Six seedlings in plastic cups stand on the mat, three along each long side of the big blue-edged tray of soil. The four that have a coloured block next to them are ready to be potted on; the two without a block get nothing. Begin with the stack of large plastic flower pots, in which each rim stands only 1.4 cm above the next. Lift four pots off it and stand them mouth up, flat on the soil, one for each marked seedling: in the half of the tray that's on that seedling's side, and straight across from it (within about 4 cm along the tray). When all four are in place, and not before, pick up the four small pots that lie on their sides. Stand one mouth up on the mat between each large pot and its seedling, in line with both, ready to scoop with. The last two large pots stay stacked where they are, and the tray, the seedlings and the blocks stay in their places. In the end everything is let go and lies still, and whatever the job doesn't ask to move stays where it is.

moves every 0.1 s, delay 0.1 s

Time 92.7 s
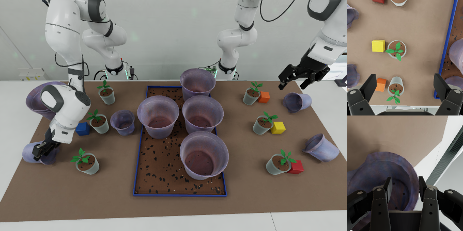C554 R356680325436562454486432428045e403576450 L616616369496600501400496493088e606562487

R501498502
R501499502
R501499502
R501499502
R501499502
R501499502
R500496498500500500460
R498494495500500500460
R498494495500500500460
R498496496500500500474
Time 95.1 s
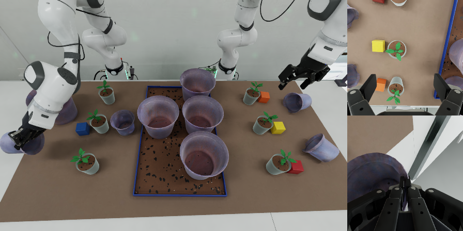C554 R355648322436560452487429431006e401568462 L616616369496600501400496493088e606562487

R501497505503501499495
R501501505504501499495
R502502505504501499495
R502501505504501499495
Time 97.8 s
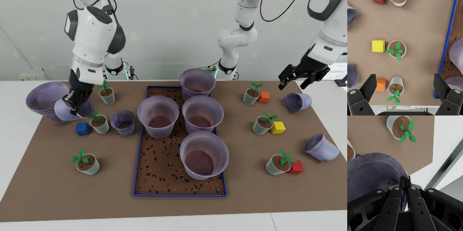C554 R414624346457583465483455412006e405561483 L616616369496600501400496493088e606562487

R587486529511493489495
R587489528511493489495
R588493527511493488495
R590497525511493488495
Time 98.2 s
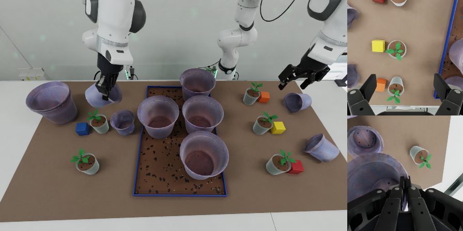C554 R442618359471592473486468406006e408561484 L616616369496600501400496493088e606562487

R591501522511493488495
R592504520511493487495
R593506519511493487495
R593506519511493487495
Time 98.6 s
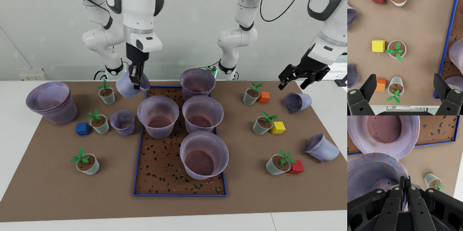C554 R467617369486597481491479403006e411561483 L616616369496600501400496493088e606562487

R593506520511492487495
R594505520511492486495
R594505521510493486495
R594505520510493486495
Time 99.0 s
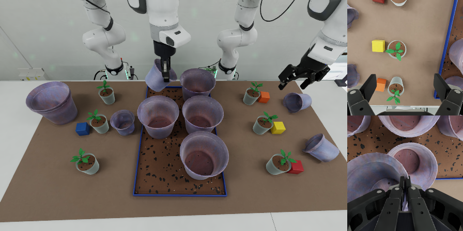C554 R499617381505600493501493400006e418564476 L616616369496600501400496493088e606562487

R595505521510493486495
R597506521509494486495
R598506520509494485495
R600507519508495485495
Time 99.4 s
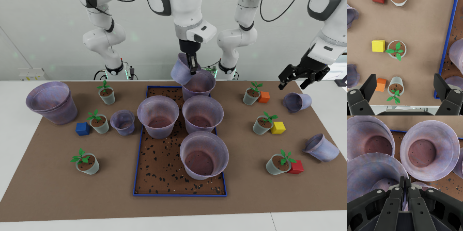C554 R523616391518598503510502401006e424568471 L616616369496600501400496493088e606562487

R601508518508496485495
R602509519507497485495
R601513518507498485495
R600517518507499486495
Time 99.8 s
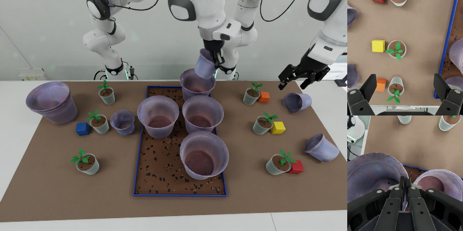C554 R553616403534593515523507403006e436577464 L616616369496600501400496493088e606562487

R598530518508500486495
R597541518508500487495
R581556512507501488495
R565566506506501488495
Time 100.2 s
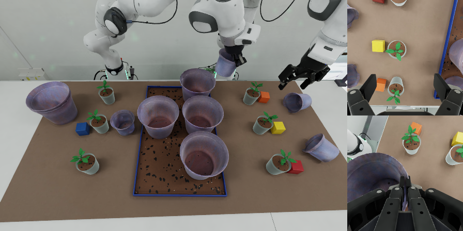C554 R579622413545586523531509405006e448589459 L616616369496600501400496493088e606562487

R543570499505501489495
R524569496504500491495
R510572495504500493495
R502576496503500494495
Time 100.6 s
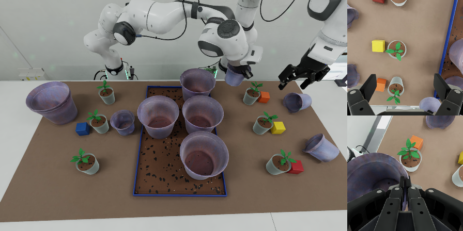C554 R594641415554579529534510407006e454597456 L616616369496600501400496493088e606562487

R499572496503501495495
R498568497502501496495
R498556498502502498495
R499547498
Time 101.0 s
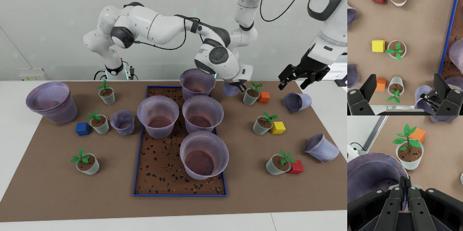C554 R594659414558575532537510408006e452598452 L616616369496600501400496493088e606562487

R500538498
R501533498
R502530497
R502529497
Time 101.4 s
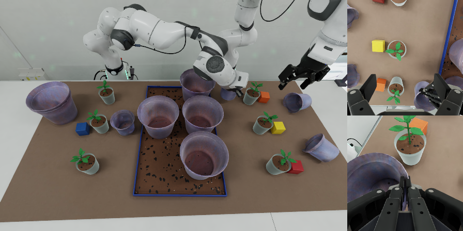C554 R593667414558575532537510408006e452600451 L616616369496600501400496493088e606562487

R502527496
R502526496
R501525496
R501523496
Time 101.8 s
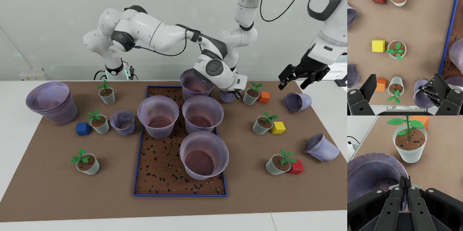C554 R593671414558575532537510408006e452601450 L616616369496600501400496493088e606562487

R501522496
R501521496
R502521497
R502520497
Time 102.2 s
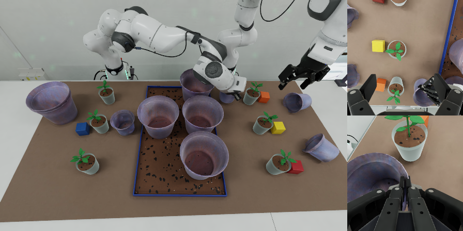C554 R593673414558575532537510408006e453602450 L616616369496600501400496493088e606562487

R502520497
R501520496
R501518496
R501517496
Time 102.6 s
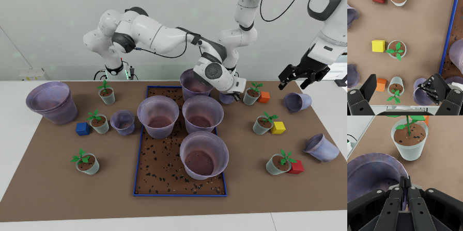C554 R593675414558575532537510408006e453603450 L616616369496600501400496493088e606562487

R501516497
R501515497
R501514497
R501509498
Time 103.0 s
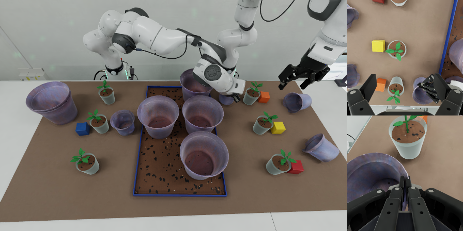C554 R593677414559575531536510407006e453603450 L616616369496600501400496493088e606562487

R501504499
hold
hold
hold
R500501500500500501540 L508507504500503497460
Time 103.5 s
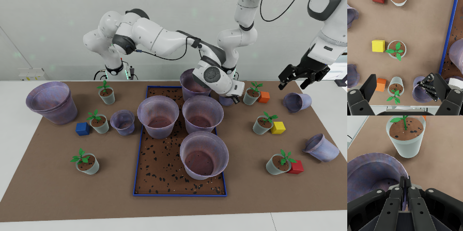C554 R593679414559574531535511407006e453604449 L616616369496600501400496493088e606562487

R500501500500500501540 L515513509500506495460
R495492497500500501540 L527523516501512489460
R489484494500500501540 L536531522502517485472
R480469492499500501540 L544537530504523479487
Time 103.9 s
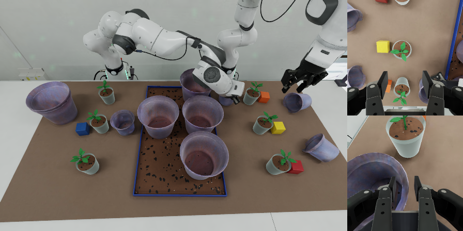C554 R593679413559574531535511407038e453604449 L621620369503600502400503500052e606562487

R472456491499500502540 L548540536506527476500
R461443498498499505531 L549541539508530474500
R452435505497499508519 L547541539510532473500
R441433516495500512506 L545541539513532472500
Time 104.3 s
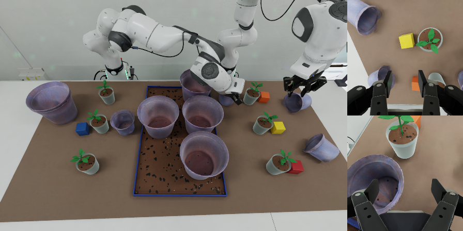C554 R589669409560574530535510407085e449598450 L636632376528596505407525526044e605561492

R431434523493500516500 L543540538516532472500
R421444527492501518500 L542541537518531473500
R413454527490501520500 L543541536520529474500
R410466524489502519500 L541540534519525477500
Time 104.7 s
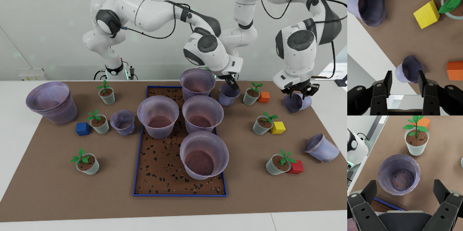C554 R576648415552580529536510407088e439583458 L651645385556582508430543557044e603561496

R410475522490503519500 L540538532519522480500
R414482519490503517500 L535533527516517484500
R418486517491503515500 L532530523513514487500
R426489515492503512500 L526526516508509492500
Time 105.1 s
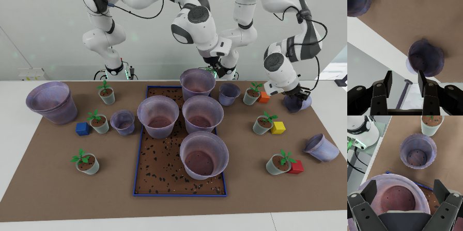C554 R556639423541588524536508407088e428570471 L663657394574567509453543577044e604561497

R432490514493503511500 L522524512505506496500
R441492512495503508500 L515516506502503499500
R448492511496502506500 L510509501
R461494507498502504500 L507504498
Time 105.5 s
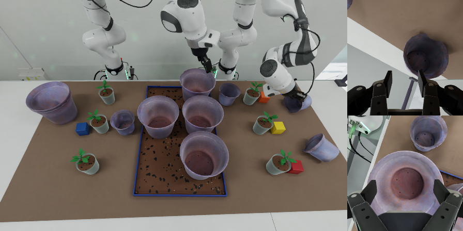C554 R542637427534592519534506406088e421564482 L668663399577563508459539582044e604561496

R471495505 L505502497
R479496503 L505502497
R484496502 L505502498
R485496502 L505503498
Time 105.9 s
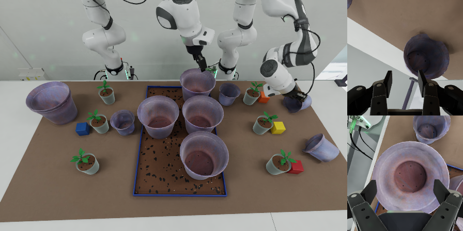C554 R537636428532593517532506406088e418562486 L668664398577563508459540582044e604561496

R486495502 L503503499
R487495502 L502503500
R491495502
R495497502
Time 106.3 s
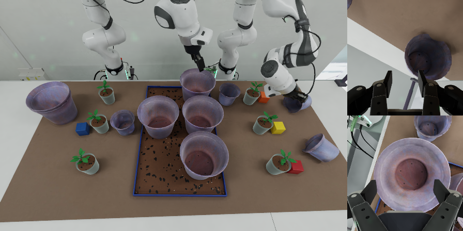C554 R534636428532593517533507406088e417562488 L669664398577563507460540583044e605561495

R498500502
hold
R502502499
R503501499
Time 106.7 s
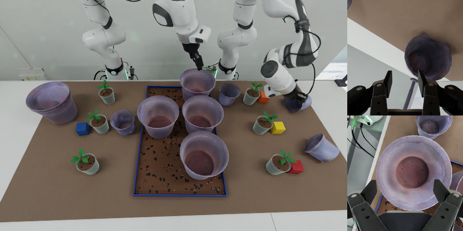C554 R532635429531594517532506406088e416561490 L669665398577563507460540583044e605561495

R503500498
R503500498
R503500498
R503500498
R503500499
R503500499
R503500499 L506509502
R503500499 L512520503
R503500499 L522532505
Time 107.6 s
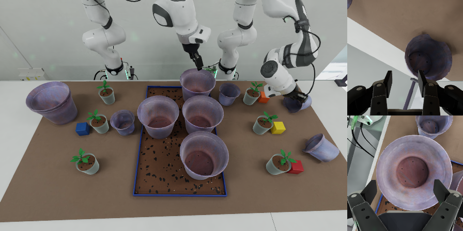C554 R532635429531594517532506406088e416561489 L670665398578562507460540582044e605561495

R503500499 L529540506
R503500499 L532540505
R503500499 L533536503
R503500499 L528528501
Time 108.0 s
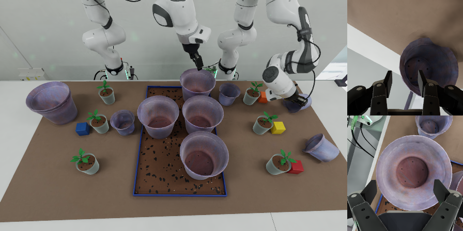C554 R532635429531594517532506406088e416561489 L678675401578562507461541582044e608562490

R502500499 L524521498
L516511495
L510504494
L506500493
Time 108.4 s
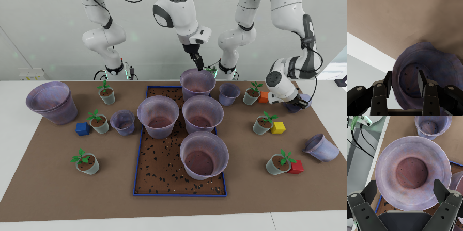C554 R533635428532593517532506406088e416561489 L684682402577563507460540583044e611563485

L504499493
L504499494
L504499494
L504500495
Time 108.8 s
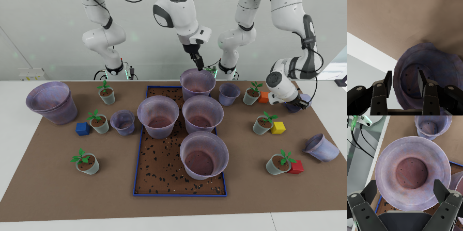C554 R533635428532593517532506406088e416561489 L684682402577563507460540583044e611563485

L503501497
L502501499
hold
hold
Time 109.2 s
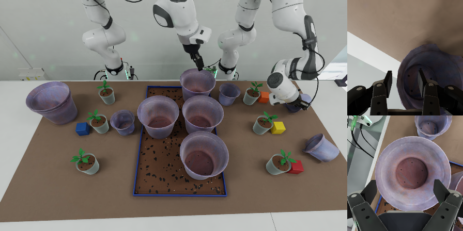C554 R533635428532593517532506406088e416561489 L685682400577563507460540582044e612564484

hold
hold
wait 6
L500497500500501499460
L501496498500501499460
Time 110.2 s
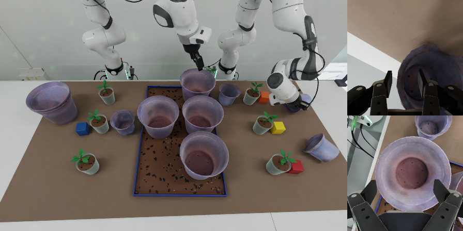C554 R533635428532593517533506406088e416561489 L685682400577563507460540582044e612564483

L500496499500500500460
L500497499500500500472
L500498500500500500487
L499499501500500500495
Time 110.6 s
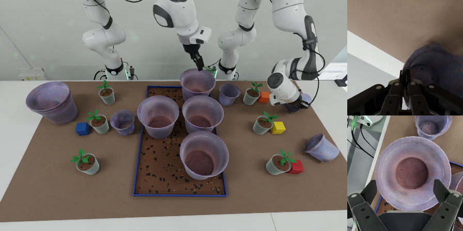C554 R533635428532593517533506406088e416561489 L686682400578562507460540583006e612564484

L499495501500500500495
L499491501500500500495
L499480501
L499468501
L498451503
L496438504
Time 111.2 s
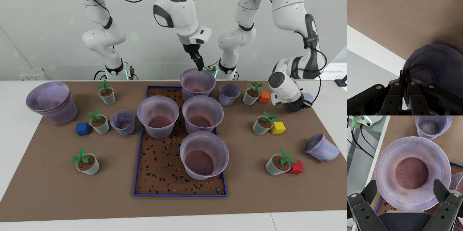C554 R533635428532593517533506406088e416561489 L687678399578562506461541582006e611563485

L494430506
L492428506
L490438507
L489450506
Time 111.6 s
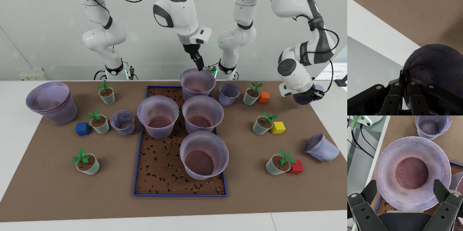C554 R533635428532593517533506406088e416561489 L688659398579561506461542582006e607561494

L489471505502501502495
L490487504502501503495
L490498503502501503495
L490501503502500503495
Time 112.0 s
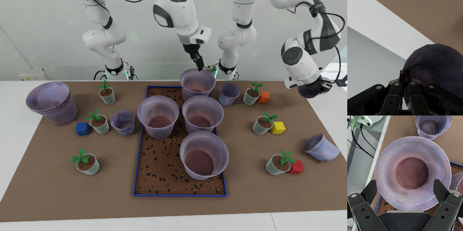C554 R533635428531593517533506406088e416561489 L688649399579561506461543582006e605560501

L491501503502500503495
L491501503502500503495
L492500502
L495498502
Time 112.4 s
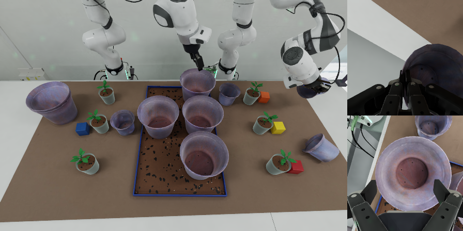C554 R533635428531593517533506406088e416561489 L686650399578562507460541582006e605560501

L497497502
L499497502
L499497501
hold
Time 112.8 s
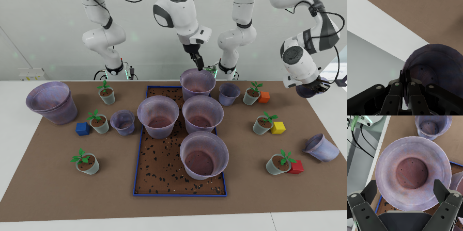C554 R533635428531593517533506406088e416561489 L685649400578563507460540582006e605560501

hold
hold
hold
L500502501
L500502501
L500502501
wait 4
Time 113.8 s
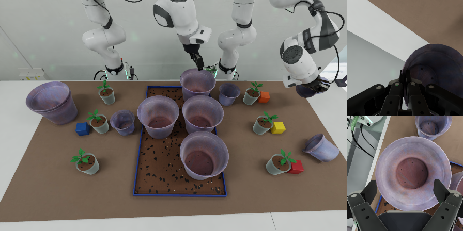C554 R533635429531593517533506406088e416561489 L685649400578563507460540582006e604560502

hold
L495494494498499500495
L489488489495499501495
L479477480491497502495
L473468474487495503495
L466461467483492504495
L462457463480491505495
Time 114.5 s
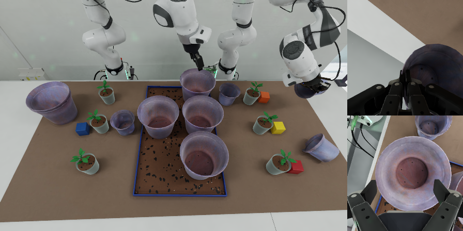C554 R533635428531593517533506406088e416561489 L679644395575566504457545578006e603560503

L454458455476488507495
L449460450473486509495
L443466444470483512495
L439472439469481514495
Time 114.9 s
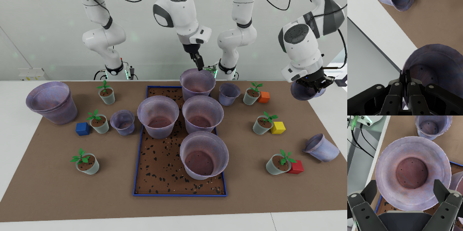C554 R533635428531593517533506406088e416561489 L664631383570572494445558560006e602560504

L438480435469479516495
L438488430469478518495
L439497427470477520495
L439502425471477522495
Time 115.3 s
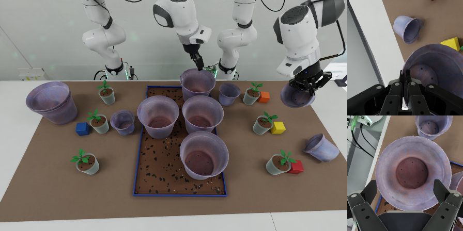C554 R533635428531593517533506406088e416561489 L643622368559578481427562527006e601560501

L439508422472476523495
L438510422473476524495
L437518421474476526495
L436525421475476527495
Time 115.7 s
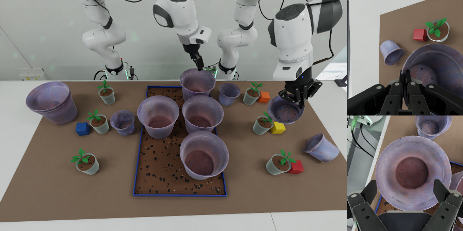C554 R533635428531593517533506406088e416561489 L623622350547583469412547492006e602562491

L441540426478477527495
L446553432480477527495
L460568446483479526495
L473578458485481525495
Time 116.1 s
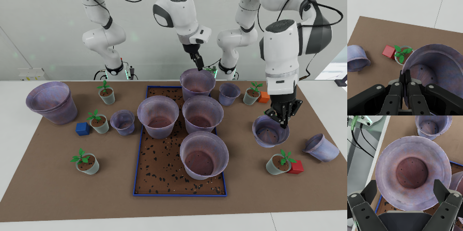C554 R533635428531593517533506406088e416561489 L606629334534585459408521467006e602565480

L487579472488484521495
L497578484490486518495
L503566491493490512495
L505556494495493508495
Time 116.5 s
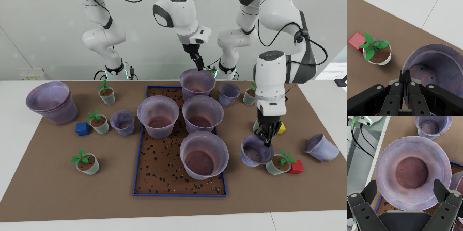C554 R533635428531593517533506406088e416561489 L598653325520586452414493450006e604569469

L504545495497496504495
L503538494498497501495
L503532493
L502529492
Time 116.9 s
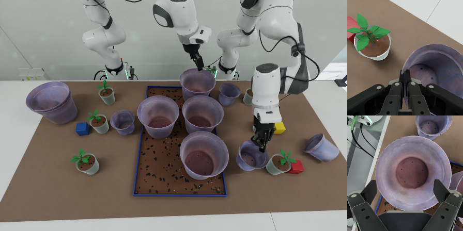C554 R533635428531593517533506406088e416561489 L599664326518586451416487446006e605571466

L501527492
L501526492
L501524493
L501523493
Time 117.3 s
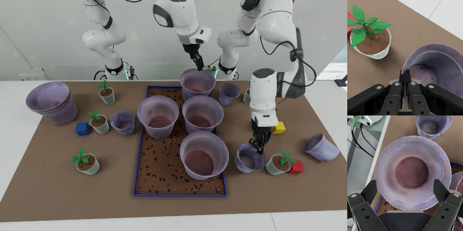C554 R533635428531593517533506406088e416561489 L599670326519585452417488446006e605572464

L501521493
L501520493
L501519493
L501518493
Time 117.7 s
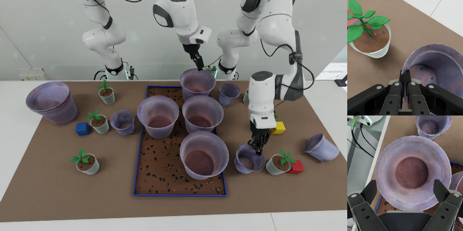C554 R533635428531593517533506406088e416561489 L599673326519585452417488446006e605573463

L502518493
L502518493
L501517493
L501517493
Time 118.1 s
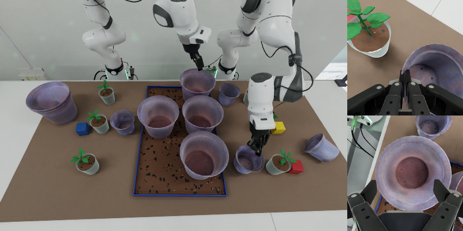C554 R533635428531593517533506406088e416561489 L599675326519585452417488446006e605573462

L501515493
L501514493
L501513493
L501512493
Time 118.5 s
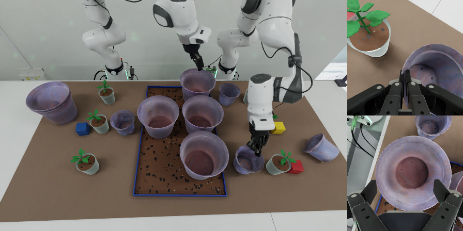C554 R533635428531593517533506406088e416561489 L599676326519585452417488446006e605574461

L501512493
L501511494
L500508494
L500503495
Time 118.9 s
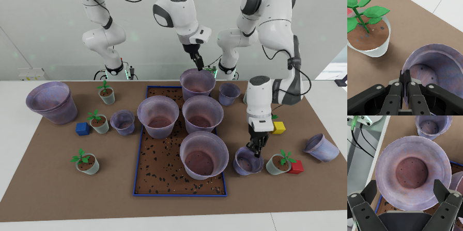C554 R533635428531593517533506406088e416561489 L599678325519585451417487446006e605574460

L500502497
L500502498
hold
hold
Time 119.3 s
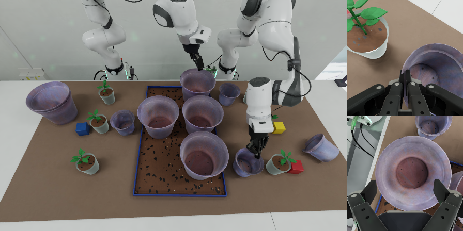C554 R533635428531593517533506406088e416561489 L599679324519585450417487446006e605575459

hold
hold
hold
L501501501500500500539
L501501501500500500539
